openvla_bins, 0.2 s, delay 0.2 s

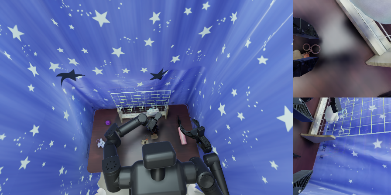R 319 189 1103, -38 -57 73, 91 -37 19, 108. L 68 295 1282, 12 35 93, 84 47 -29, 49. Camera 1316, -2 -49 -87

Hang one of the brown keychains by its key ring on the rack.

128 128 128 128 128 128 255 129 133 138 126 127 129 118
